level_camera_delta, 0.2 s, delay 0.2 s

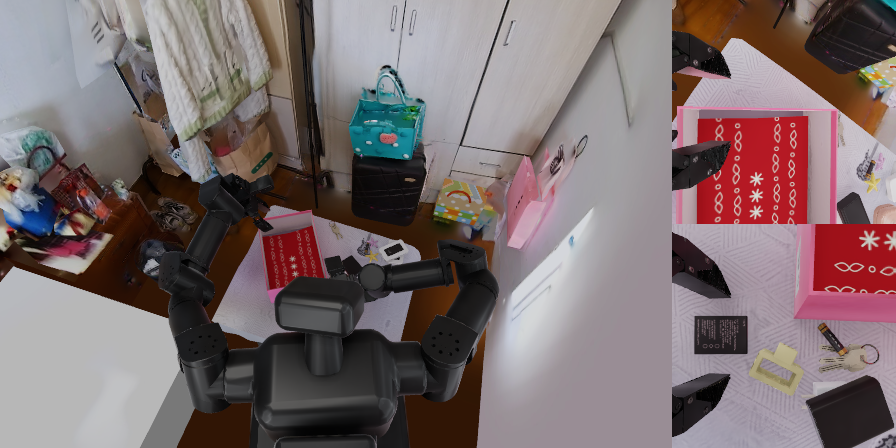R 20 1295 476, -4 99 13, 97 0 25, 58. L -230 1209 781, 41 91 10, 22 1 -97, 40. Camera 1304, 0 84 54, 100 -1 0

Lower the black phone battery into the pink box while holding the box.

R500507500500500500499 L500500500500500500499
